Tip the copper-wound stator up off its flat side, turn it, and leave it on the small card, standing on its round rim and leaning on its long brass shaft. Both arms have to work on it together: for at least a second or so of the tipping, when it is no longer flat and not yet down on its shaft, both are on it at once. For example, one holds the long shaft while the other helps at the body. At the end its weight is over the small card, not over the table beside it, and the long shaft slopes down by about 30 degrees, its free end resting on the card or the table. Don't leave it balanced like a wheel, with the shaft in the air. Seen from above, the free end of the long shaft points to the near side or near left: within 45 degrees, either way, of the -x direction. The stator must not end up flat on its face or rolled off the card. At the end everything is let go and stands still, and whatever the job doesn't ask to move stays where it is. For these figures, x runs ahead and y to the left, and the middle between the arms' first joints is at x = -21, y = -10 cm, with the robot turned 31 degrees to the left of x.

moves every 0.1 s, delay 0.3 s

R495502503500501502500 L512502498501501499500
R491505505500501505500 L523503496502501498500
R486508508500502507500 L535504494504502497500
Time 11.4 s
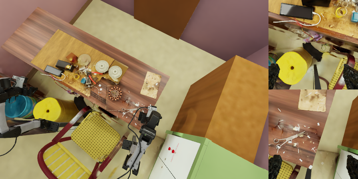C575 R523745269509588547597502478094 L301744317511588546597499477094

R482510511500503509500 L539500493508500497500
R483508511501503509500 L530495495509498497500
R483507513501504510500 L530494497510496497500
R482507514502504511500 L531495499510495496500
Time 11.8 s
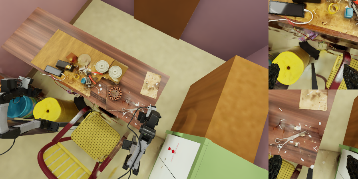C575 R521747270507588546597504477094 L310748315516589543596497471094

R479508515502504512500 L537498498510496496500
R483507512502503510500 L526495500509496496500
R482506513502503510500 L525494503510495495493
R481506514502503511500 L528494502511495495493
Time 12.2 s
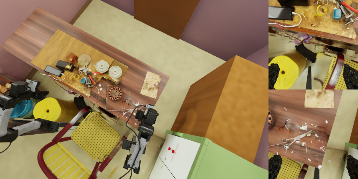C575 R517749272502589545596511474094 L323750311519587546594496467094

R478508515502503512500 L537496499511496495500
R483506513501503510500 L528494501510496495500
R482506513502503511494 L526493504510495494500
R481506514502504511494 L529495505510495494500
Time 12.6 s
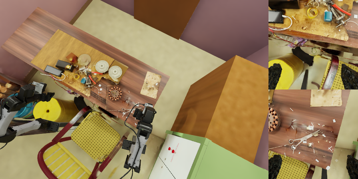C575 R513751274498589545595517472094 L332752310521585548594496466088

R478508515502503512500 L538497503510496494500
R482506512502503510500 L531497504508496495500
R482506513502503511500 L531500507508495495495
R481506514501503511500 L533502507508495495495
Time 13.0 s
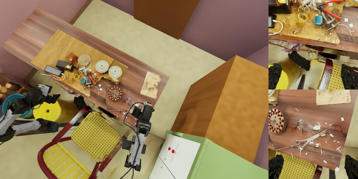C575 R508754277492589545592524470089 L342753308525581552593495464088

R478508515501503512500 L542503503509497495500
R482506513501502510500 L533501505507497495500
R482507512501503511500 L533500506508496494500
R481506513502503511500 L534499506508496494500
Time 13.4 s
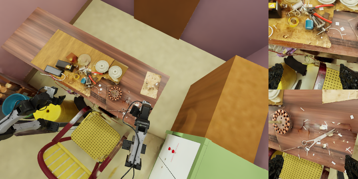C575 R503757280486588545589532467089 L355754305529578556592494461083

R477509515502503513500 L542501504509497494500
R481506512502502511500 L534501504508498495500
R482505513502502511495 L534500506508497494495
R481505514502503511495 L536499506509497493495
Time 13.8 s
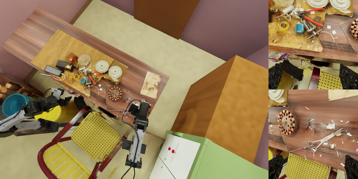C575 R499760282480587545585538464089 L366757304532575558591493459083

R478509515501503512500 L544501504509498493500
R481507513501502511500 L536501504507498494500
R482507513501502511500 L536498506508497494500
R481506514502502511500 L538495506509497492500
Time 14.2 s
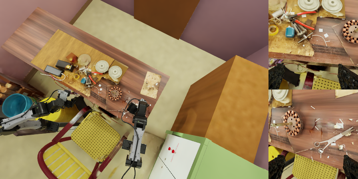C575 R495763285475585547581545462085 L377760303535571561590493457079

R478508515501502512500 L546495505510498491500
R481506513501502511500 L539490505508498491500
R482506513501502511500 L540487507509498490495
R481507513502502512500 L543485508509498489495
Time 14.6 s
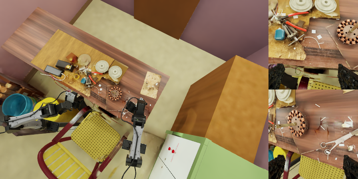C575 R491766287470583547577551460085 L388765302536569562589494455079

R478509514501502513500 L550488507510499489500
R481506512501502511500 L540490506508499491500
R482506514502502511500 L540491506509499491500
R481506514502502511500 L542490508509499490500
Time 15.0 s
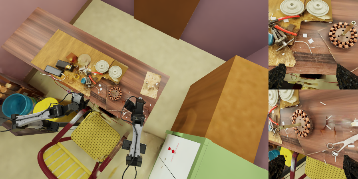C575 R487770290464580548571556458085 L399768302540565564588493453075

R479509515502502512500 L550491508510499490500
R482506512501501511500 L540491506509500492500
R483506513502501511494 L539494507509500492495
R483506514502502512494 L540494510510500492495
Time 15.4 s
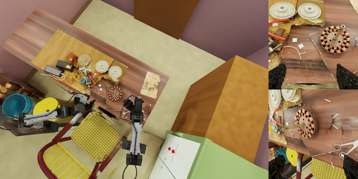C575 R483773293460578549565561456085 L410772302543561566587491451075

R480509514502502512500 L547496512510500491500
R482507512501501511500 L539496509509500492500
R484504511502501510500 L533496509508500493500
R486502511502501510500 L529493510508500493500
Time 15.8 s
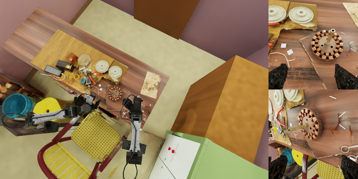C575 R480777295455574550559566454079 L421776303547557568586490449070

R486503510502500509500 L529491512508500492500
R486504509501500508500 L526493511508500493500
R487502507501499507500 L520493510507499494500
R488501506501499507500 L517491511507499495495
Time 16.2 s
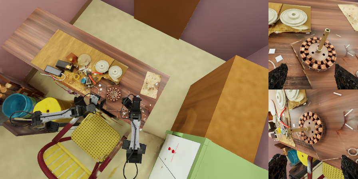C575 R477780298452571551553570453079 L429780305550553568584490447070

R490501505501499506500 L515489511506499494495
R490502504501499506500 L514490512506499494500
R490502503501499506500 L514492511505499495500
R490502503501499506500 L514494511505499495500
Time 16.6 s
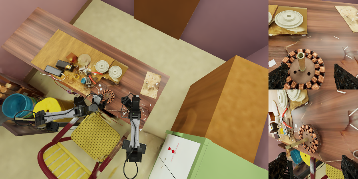C575 R475781299450569552551572452079 L433783306551551569583490445068

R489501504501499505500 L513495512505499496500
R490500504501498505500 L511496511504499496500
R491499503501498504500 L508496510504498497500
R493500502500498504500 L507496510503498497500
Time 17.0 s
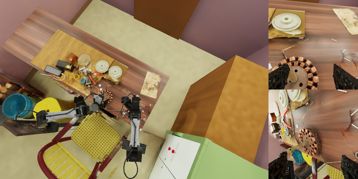C575 R475782300449568553548574452079 L436783307553548569582489444066

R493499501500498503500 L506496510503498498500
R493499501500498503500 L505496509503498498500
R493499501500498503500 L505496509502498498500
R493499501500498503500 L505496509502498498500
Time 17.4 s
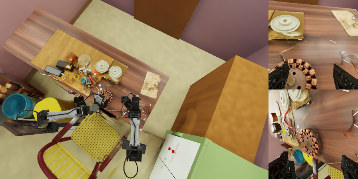C575 R474783301448567553547574452079 L437783307554547570582489444066

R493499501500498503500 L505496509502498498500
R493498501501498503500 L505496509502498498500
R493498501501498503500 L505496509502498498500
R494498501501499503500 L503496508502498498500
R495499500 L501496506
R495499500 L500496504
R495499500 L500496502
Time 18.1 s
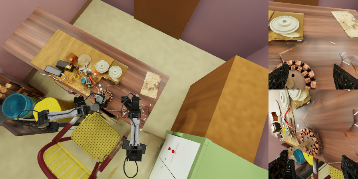C575 R474783301447567552547574453079 L438783308554546570582488444066

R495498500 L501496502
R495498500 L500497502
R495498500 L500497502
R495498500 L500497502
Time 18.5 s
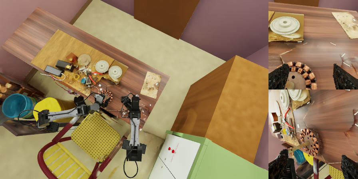C575 R474783301447567553547575452079 L438783309554546571582488444066

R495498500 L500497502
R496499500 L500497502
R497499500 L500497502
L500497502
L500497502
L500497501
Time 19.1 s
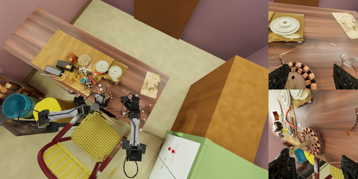C575 R473782301446566553546575453079 L438783309554545571582488444066

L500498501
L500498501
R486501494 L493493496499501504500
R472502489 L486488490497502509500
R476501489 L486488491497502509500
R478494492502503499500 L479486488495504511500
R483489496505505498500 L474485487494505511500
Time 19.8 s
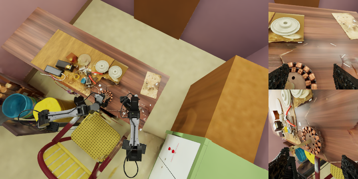C575 R469784300444565551546576453079 L438783309554546571583489445066

R483490496505505498500 L470484485493505512500
R483491495504504498500 L472484486493505511500
R492491500504506498500 L476484488494505508500
R496491501504506497500 L479484490495504506500
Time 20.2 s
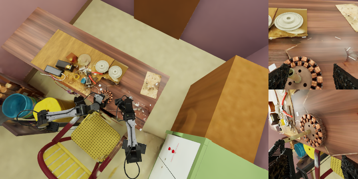C575 R459786295442566547546575453079 L434783308549553569583496444066

R497491501504506497500 L481483491496504505500
R498491501505505498500 L482483491496504504500
R499491501505505498500 L483482491496504503500
R500491502504505498500 L483482492496504503500
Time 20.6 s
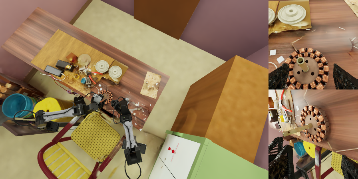C575 R453786293442566547547575452079 L430784306546560566582500442066

R499490503505505498500 L483482492497503503500
R499490502505504498500 L483483492497503503500
R501490503505504498500 L485483492497503502500
R504490504505504498500 L487483492497503501500
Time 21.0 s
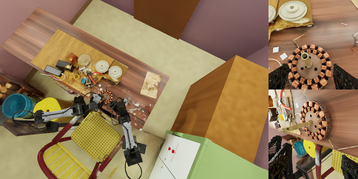C575 R450787291442567547547574452079 L427784306544563564581503441066

R506490505505504498500 L488482493498503500500
R507490505504504498500 L489482493498502499500
R506490504504504498500 L489482493498502499500
R506490504504504498500 L489482493498502499500
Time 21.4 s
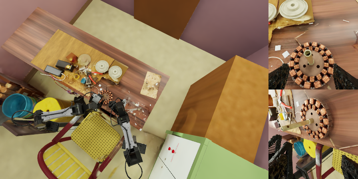C575 R448787290442567547547574452079 L426785305543565563580504441066

R506490504504504498500 L489483493498502499500
R506490504504503498500 L489483493498502499500
R506490504505503498500 L489483493
R506490504505503498500 L489484493
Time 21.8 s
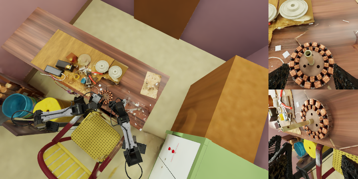C575 R448787291443567548546574452079 L426784306543565563580504440066

R506490504505503498500 L490484493498502500500
R506490504504503498500 L490486494
R506490504504503498500 L491491494
R506491503504503498500 L492493494
R505493503503502498500 L492492495
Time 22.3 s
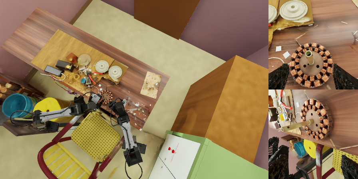C575 R448786291443567548546574452079 L425782305544565562580503440066

R505493503503502499500 L493492495
R504494503503502499500 L493492495
R504494503503502499500 L493492495
R504494503503502499500 L493491495
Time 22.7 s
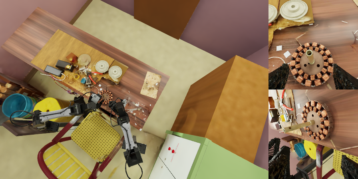C575 R448786291444566549546575452079 L425782305544565562580504440066

R505494503503502499500 L493492495
R505494502503502499500 L493492495
R504495502502502499500 L494493496
R504496502502502499500 L494494496
R504496503 L494494496
R504496502 L494494496
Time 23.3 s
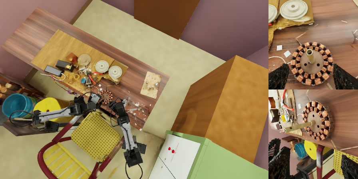C575 R449785291444566550546575453079 L424782305544565562580503440066

R503496502 L494494496
R503496502 L494494496
R503496502 L495494496
R503496502 L495495497
R503496502 L496499497
R503497502 L496500497
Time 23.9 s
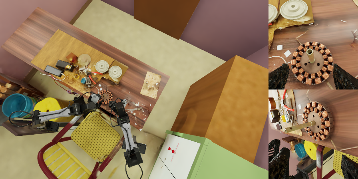C575 R449785291444566550546575453079 L424781305544565561580503439066

R502498502 L496500497
R501499501 L496500497
L496500497
L496500497
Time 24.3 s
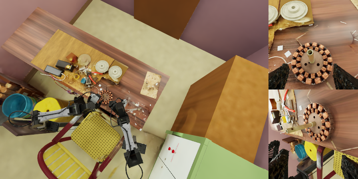C575 R449784291445566551546575453079 L424780304545565561579503439066

L497500498
L497500498
L497500498
L497500498
L497500498
L497500498
L498499498
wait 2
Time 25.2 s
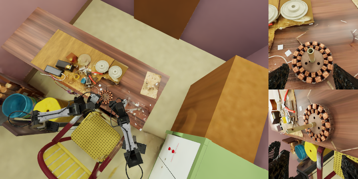C575 R449784291445566552546575453079 L424780304544566561579503439066

hold
hold
L506512508499500499495
L511522517499499499494
